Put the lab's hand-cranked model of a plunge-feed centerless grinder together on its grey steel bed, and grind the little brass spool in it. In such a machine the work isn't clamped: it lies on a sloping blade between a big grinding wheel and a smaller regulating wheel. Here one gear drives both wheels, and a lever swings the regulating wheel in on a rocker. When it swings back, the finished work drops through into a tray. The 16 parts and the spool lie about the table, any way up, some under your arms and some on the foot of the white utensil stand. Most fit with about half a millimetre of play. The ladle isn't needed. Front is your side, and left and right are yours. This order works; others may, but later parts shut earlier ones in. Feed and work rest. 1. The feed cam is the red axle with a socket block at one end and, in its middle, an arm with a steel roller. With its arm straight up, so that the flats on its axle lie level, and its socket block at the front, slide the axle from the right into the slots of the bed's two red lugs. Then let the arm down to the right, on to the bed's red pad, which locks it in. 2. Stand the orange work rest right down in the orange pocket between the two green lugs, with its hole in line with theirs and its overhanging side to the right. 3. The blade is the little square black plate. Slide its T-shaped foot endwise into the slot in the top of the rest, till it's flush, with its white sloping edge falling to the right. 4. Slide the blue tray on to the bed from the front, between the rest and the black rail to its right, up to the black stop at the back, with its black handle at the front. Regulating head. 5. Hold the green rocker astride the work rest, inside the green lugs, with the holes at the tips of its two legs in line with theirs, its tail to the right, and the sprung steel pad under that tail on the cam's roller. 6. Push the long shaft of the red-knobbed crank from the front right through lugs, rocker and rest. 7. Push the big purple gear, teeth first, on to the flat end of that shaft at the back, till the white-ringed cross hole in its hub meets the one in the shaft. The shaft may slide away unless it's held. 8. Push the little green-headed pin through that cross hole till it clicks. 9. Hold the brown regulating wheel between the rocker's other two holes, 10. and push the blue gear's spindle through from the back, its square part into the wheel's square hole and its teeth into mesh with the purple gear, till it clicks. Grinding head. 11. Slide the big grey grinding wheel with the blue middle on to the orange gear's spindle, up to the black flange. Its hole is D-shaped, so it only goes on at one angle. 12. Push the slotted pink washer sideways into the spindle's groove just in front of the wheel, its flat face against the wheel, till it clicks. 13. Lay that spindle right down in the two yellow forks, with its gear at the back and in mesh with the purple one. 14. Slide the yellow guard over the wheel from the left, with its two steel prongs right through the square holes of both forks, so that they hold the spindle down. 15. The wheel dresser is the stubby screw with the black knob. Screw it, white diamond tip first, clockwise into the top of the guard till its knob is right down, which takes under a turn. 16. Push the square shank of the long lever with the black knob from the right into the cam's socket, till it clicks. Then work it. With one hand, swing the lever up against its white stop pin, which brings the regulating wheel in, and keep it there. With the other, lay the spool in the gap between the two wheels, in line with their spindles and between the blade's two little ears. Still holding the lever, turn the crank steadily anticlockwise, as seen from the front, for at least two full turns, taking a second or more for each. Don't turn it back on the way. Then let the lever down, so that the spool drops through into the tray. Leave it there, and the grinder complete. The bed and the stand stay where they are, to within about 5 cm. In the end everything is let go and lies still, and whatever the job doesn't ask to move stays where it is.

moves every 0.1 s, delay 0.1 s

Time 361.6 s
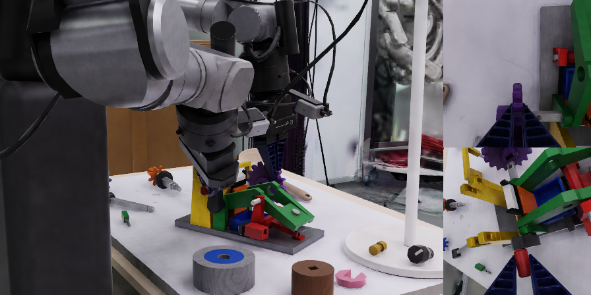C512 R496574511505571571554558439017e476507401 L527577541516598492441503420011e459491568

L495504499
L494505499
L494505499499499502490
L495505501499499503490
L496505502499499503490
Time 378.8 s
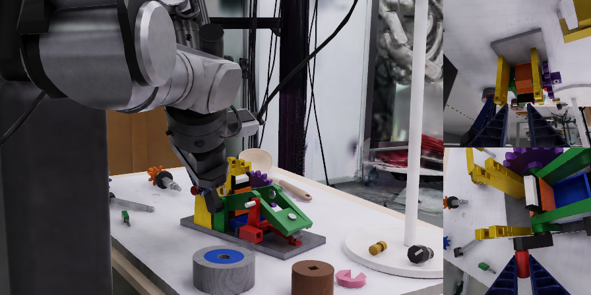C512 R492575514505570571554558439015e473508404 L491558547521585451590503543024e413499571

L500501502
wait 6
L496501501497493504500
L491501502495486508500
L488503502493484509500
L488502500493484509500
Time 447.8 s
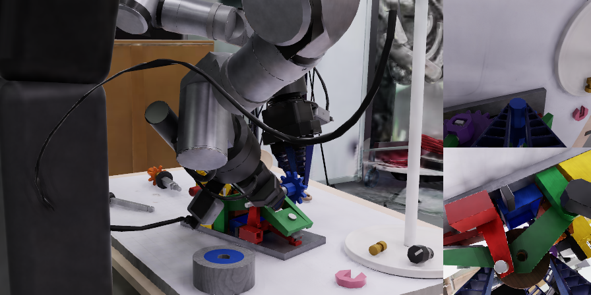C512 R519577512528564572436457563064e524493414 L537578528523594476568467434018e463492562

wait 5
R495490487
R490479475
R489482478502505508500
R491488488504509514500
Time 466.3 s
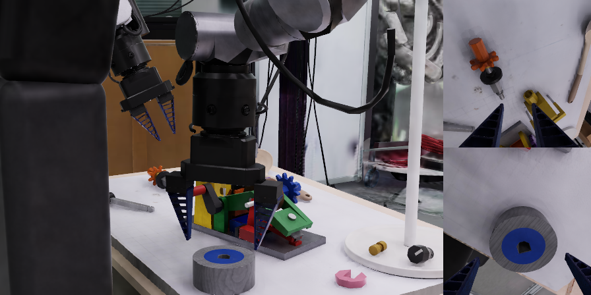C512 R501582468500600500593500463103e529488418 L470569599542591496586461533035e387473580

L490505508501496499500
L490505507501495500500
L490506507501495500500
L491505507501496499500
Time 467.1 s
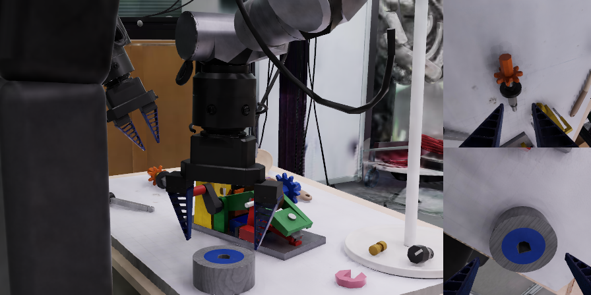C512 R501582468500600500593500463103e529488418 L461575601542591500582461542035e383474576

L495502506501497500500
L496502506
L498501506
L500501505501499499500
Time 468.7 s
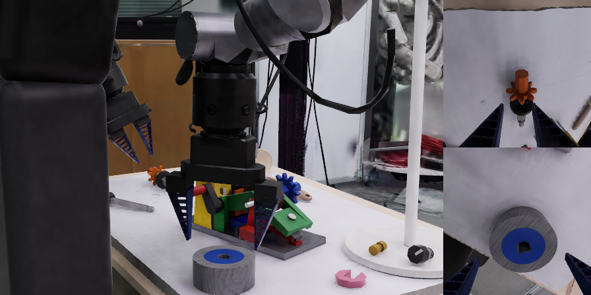C512 R501582468500600500593500463103e529488418 L458582602542591503580462547035e383479573

L503500504
L503499504
L503498504
L503498504
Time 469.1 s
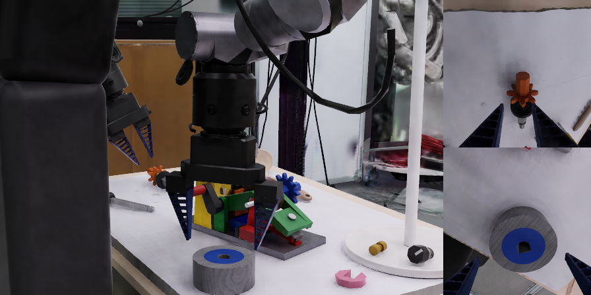C512 R501582468500600500593500463103e529488418 L458583602542591503580462547035e383480573

L503498504
L503498504
L503498504
L503497504
L503498504
L502498503
L502498503
L502498503
L502498503
L501498503
L501498503
L501499502
L501499502
L501499502
L501499502
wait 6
R501504500 L502504500
R501509500500501499500 L503508500
R500511499 L504510498
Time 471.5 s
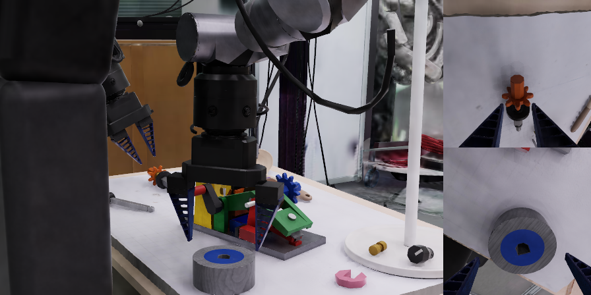C512 R503584469501600500593499463103e529489418 L460583604542591504580461546035e385481573

R498510498 L504509499
R499508499500501501500 L504508499
R498507499 L503507498
R498507499 L502507498
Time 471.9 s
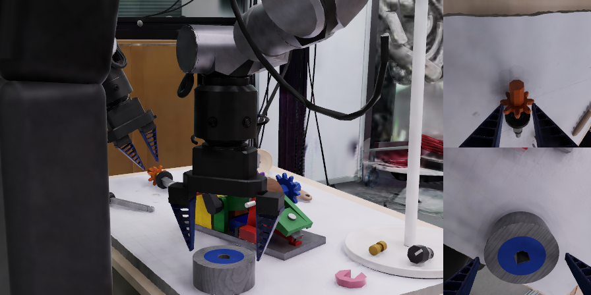C512 R502587468501600500592500462103e528490418 L461586604542591504580461546035e387483573

R498506499 L502507498
R499506499 L502506498
R499506499 L503505497
R498505499 L502505498
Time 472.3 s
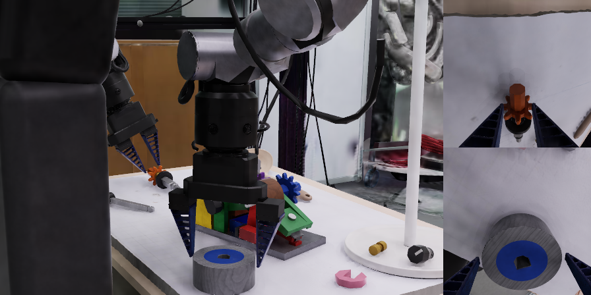C512 R502589468500600500592500462103e527491419 L462588604542591504580461546035e388485573

R498505499 L502506497
R498505500 L502506498
R498505499 L502506497
R498505499 L502505498
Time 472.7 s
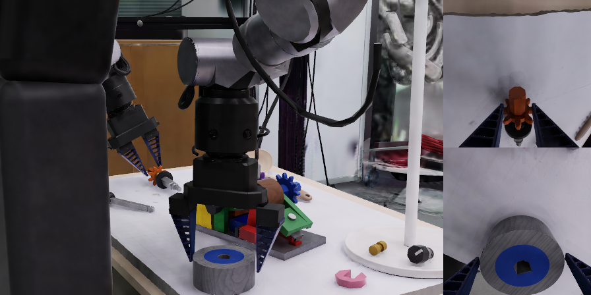C512 R502591468500600500592500462103e527492419 L462590604542591504580461546035e389487573

R498505499 L502505497
R499505500 L502505498
R499506499 L502506497
R498506499 L503505498
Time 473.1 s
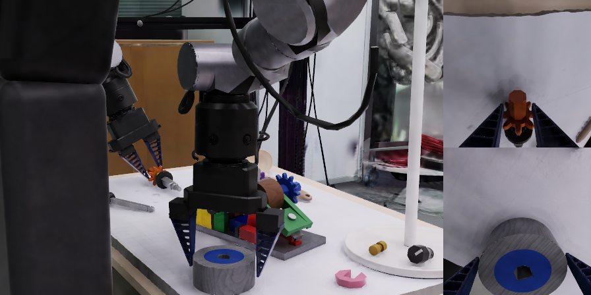C512 R503592468500600500592500462103e526492419 L463591604542591504580461546035e390488573

R498504499 L502504497
R498501499 L501502498
L500502497
L500502497
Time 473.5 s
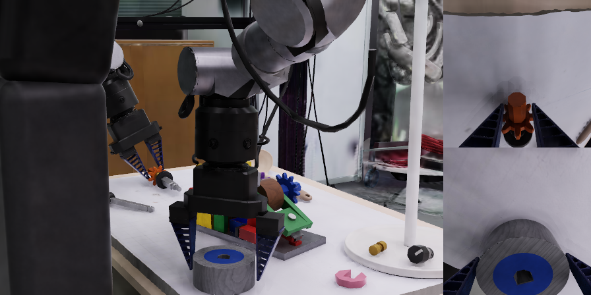C512 R502594468500600500592500462103e526493419 L464592604542591504580461546035e391488573

L500501497
L500501497
L500501498
L500501498
L500501498
L500501498
L500501498
L500501498
L500501498
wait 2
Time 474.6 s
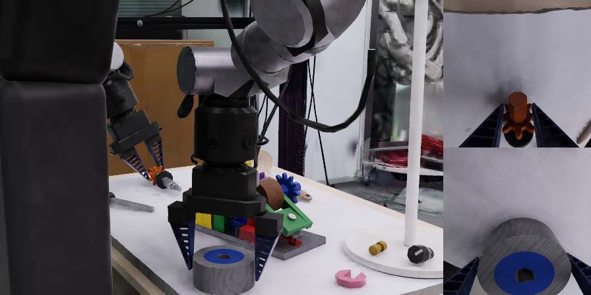C512 R502594468500600500592500462103e526493419 L464592604542591504580461546035e391488572

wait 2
R500500500500500500460 L500500500499499500465
R500500500500500500460 L500500500499499500465
R500500500500500500460 L500500500500500500478
R500500501500500500460 L500500500500500500483
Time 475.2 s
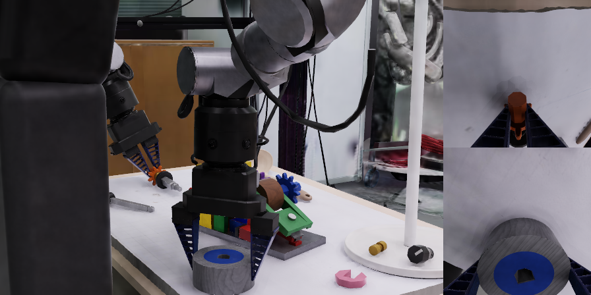C512 R502594468500600500592500462090e526493419 L464593604542591503579461547018e391488572

R500500501500500500460 L500500500500500500483
L500500500500500500482
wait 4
R500495500501501500490 L500494500
R500490500 L500488500500501500490
R501487500502501499490 L500484502
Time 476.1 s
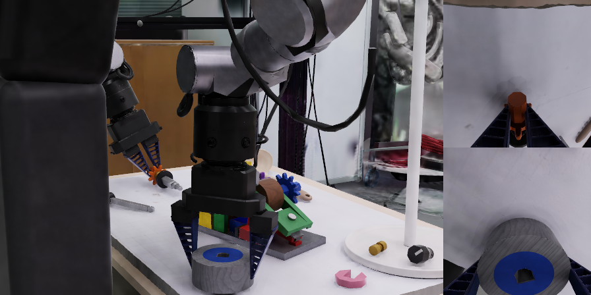C512 R502592468500600501592500461090e526492419 L464591603542591503579461547018e391488573

R501486501 L500484502500501499490
R501486500 L500484501500502499490
R501487501502500500490 L499485501
R501489502504501500490 L503488497500502499490
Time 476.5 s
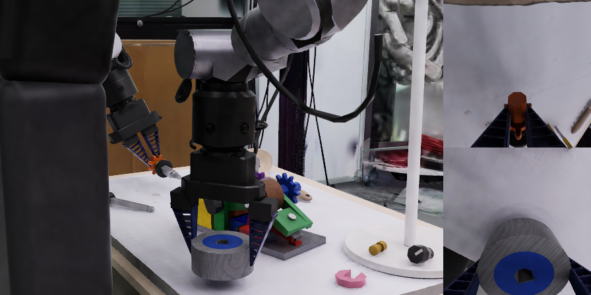C512 R502587468501600502592500460090e527490416 L464585603543590502580461546018e388484574

R501491502505502500490 L506490493500504498490
R500492501504502500490 L508491492500504498490
R500492501504502499490 L508491493500504498490
R500492501505502499490 L508491492500504498490
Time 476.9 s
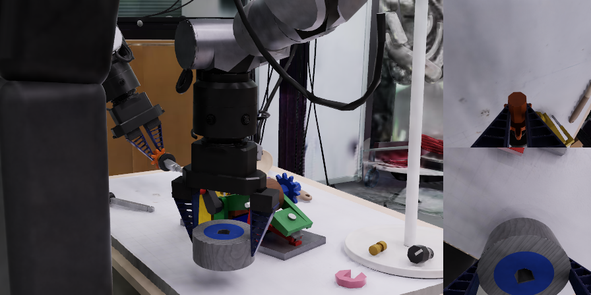C512 R502583469502600509591502458090e528488412 L467581600546589499581458541018e387483574

R499492501505502500490 L508491492500504498490
R500492501505502500490 L508491492500504498490
R500492501505502500490 L507491493500504498490
R500492501504502500490 L508492492500504498490
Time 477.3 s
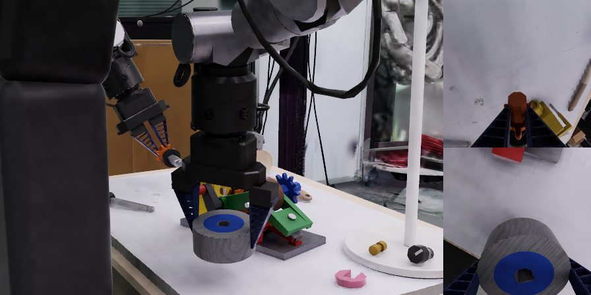C512 R502581469502599515590505456090e528486408 L470578597548587497582456538018e387482575

R499492502504502500490 L508492492500504498490
R500492502505502500490 L509492491500504497490
R500492501505502500490 L509492491500504497490
R500492501505502500490 L509492491500504498490
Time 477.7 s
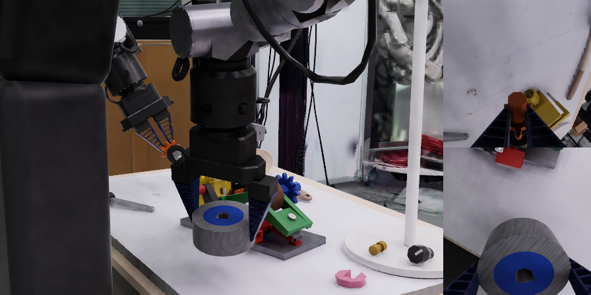C512 R502577470503597522588508453090e527484403 L474575592551586493582453532018e387482575

R499492502505502500490 L509492491500504498490
R500492502504502500490 L509492491500504497490
R500492502504502500490 L509493491500504498490
R501492502505502500490e493497487 L509493491500504498490
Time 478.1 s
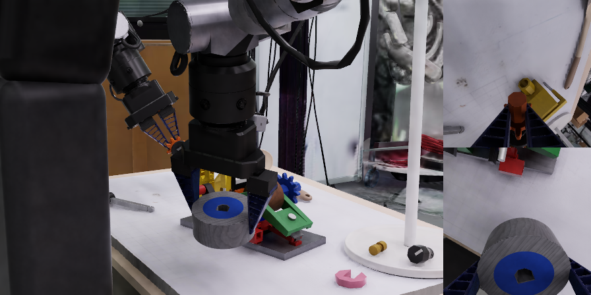C512 R502575471503596527587511452090e526482400 L477573589553584491582451529018e387482575

R500492501505502500490e493496486 L510493490500504497490
R500492502505502500490 L509493490500504497490
R499492502505501500490 L510493489500504497490
R500491502505501500490 L511492489500504497490
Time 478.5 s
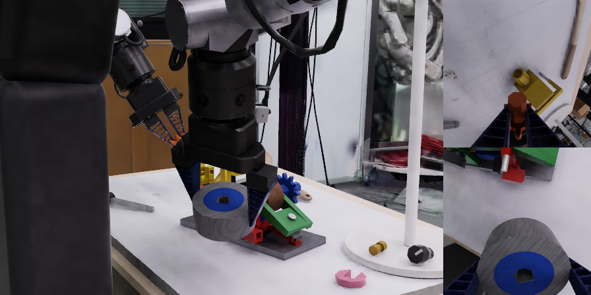C512 R502572472504594535585515450090e524480395 L481570585556582488582448523018e387482575

R500491501504502500490 L511493489500504497490
R500492502505502500490 L511493490500504497490
R499492502505502500490 L510493490500503498490
R500492501504502500490 L509493490500503498490
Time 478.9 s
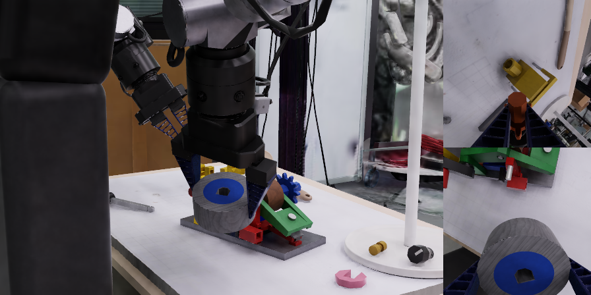C512 R502568473505591541584518449090e523477391 L485567581558580485581445519018e388483575

R500492502505502501490 L509493489500504497490
R500492502505502501490 L510493489500504497490
R500492502504501500490 L510493489500504497490
R500491503505501500490 L510493489500504497490
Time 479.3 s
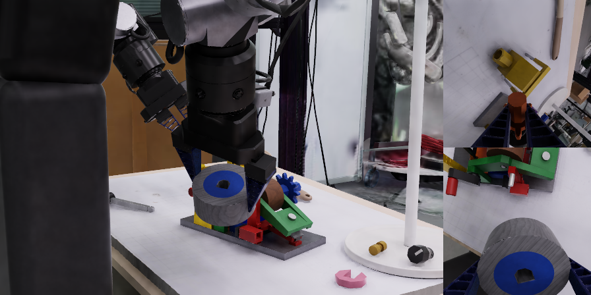C512 R502566474505588547583523448090e521475387 L489565577560578482580441515018e389483575

R500491502505502500490 L510493489500504497490
R500492501504502501490 L510493488500504497490
R499492502504502501490 L509493489500504497490
R501492502505502500490 L509493489500504497490
